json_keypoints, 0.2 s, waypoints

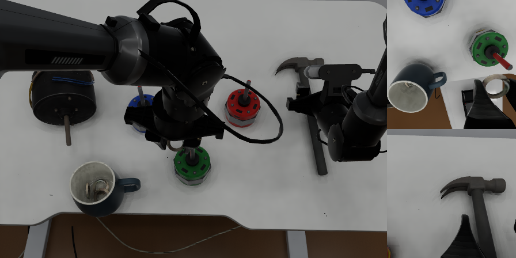R 428 -262 52, 84 3 -53, 4 -100 0, 54. L 249 20 156, 0 1 -100, -16 -99 -1, 31. Camera 4 -7 685, 45 0 -89, 1 -100 1
{"right": {"points": [326.9, -265.8, 115.7, 426.9, -224.7, 51.7, 429.7, -298.7, 51.5]}, "left": {"points": [249.2, 18.6, 275.5, 244.5, -5.0, 155.2, 252.6, 45.3, 155.8]}}

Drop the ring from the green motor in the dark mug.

{"right": {"points": [328.9, -266.2, 104.9, 428.2, -224.2, 39.9, 431.2, -299.7, 39.8]}, "left": {"points": [237.6, 54.6, 269.4, 233.3, 34.3, 149.3, 240.4, 76.1, 149.4]}}
